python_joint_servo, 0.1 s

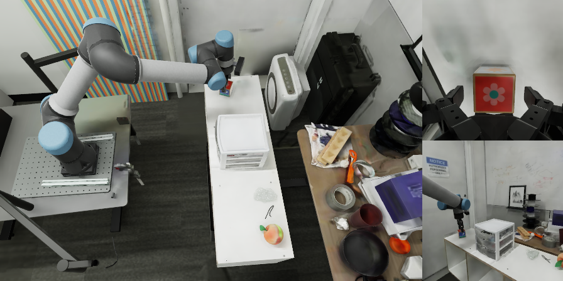R joints -163 -45 71 -120 -92 38, 698 341 59, 6 -2 -100, -37 -93 0, 84. Camera 573 -531 1134, 2 46 -89, 100 -7 -1
arm.servo_j([-2.848, -0.777, 1.242, -2.091, -1.610, 0.670])
arm.gripper.move(0.084)

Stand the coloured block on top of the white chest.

arm.servo_j([-2.848, -0.759, 1.255, -2.119, -1.609, 0.671])
arm.gripper.move(0.085)
